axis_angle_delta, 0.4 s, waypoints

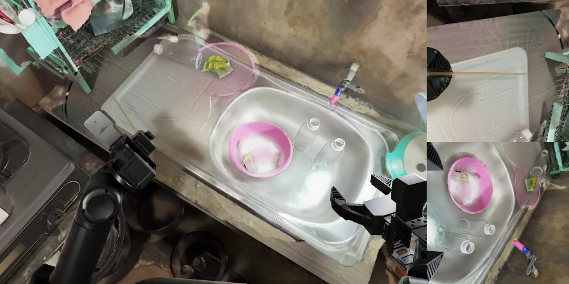R 370 -324 297, 78 24 -58, 30 -95 0, 94. L 509 201 229, 63 18 -75, 60 -73 32, 3. Camera 136 -13 986, 43 1 -90, 2 -100 0

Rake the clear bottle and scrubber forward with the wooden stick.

left position: 1.0 -1.7 4.1; rotation: -0.94 -0.11 -0.32 17.2; gripper: 0.0
